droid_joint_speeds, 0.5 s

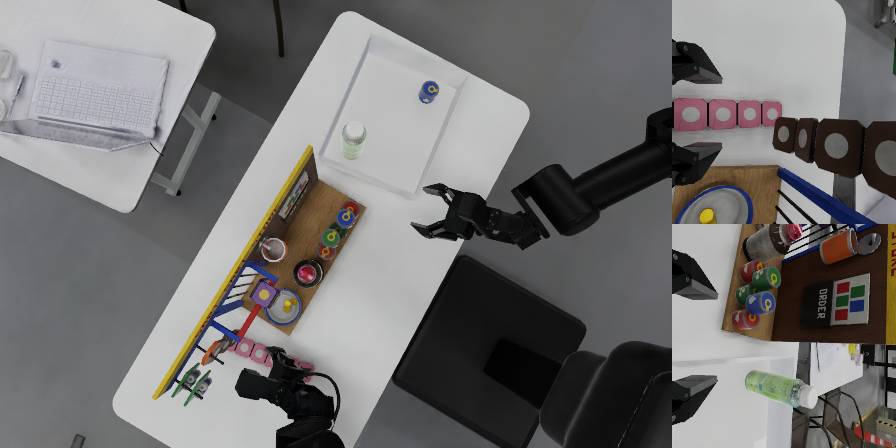R joints -7 -65 44 -132 -72 15 -48, 420 -198 173, 82 12 -57, 15 -99 0, 74. L joints -35 46 -49 -87 92 36 48, 555 280 78, 57 7 -82, 11 -99 0, 60. Camera 523 4 1151, 4 -8 -100, -88 -48 0

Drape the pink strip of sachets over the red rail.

[0.00, 0.00, 0.00, 0.00, 0.00, 0.00, 0.00, 0.30, -0.07, -0.23, -0.11, 0.46, -0.25, -0.10, -0.28, 0.48]
